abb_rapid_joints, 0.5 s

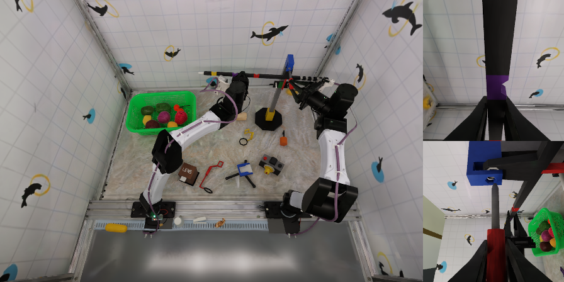R joints -18 72 65 7 -58 92, 380 -277 397, 77 64 -1, -2 1 -100, 16. L joints -50 124 113 10 -35 -91, 489 -105 347, 97 -23 -1, 1 0 100, 14. Camera -177 1 945, 50 4 -87, 1 -100 -4
T_ROB_R: MoveAbsJ [-17.8,72.3,64.7,7.4,-58.3,91.5], vmax, fine, tool0;
T_ROB_R: g_MoveTo 16.2;
T_ROB_L: MoveAbsJ [-49.6,124.1,112.8,10.2,-35.0,-90.8], vmax, fine, tool0;
T_ROB_L: g_MoveTo 13.9;

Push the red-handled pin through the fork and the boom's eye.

T_ROB_R: MoveAbsJ [-17.4,72.5,65.3,8.0,-58.1,91.5], vmax, fine, tool0;
T_ROB_R: g_MoveTo 0.0;
T_ROB_L: MoveAbsJ [-49.1,123.4,112.3,10.3,-34.5,-90.8], vmax, fine, tool0;
T_ROB_L: g_MoveTo 0.0;
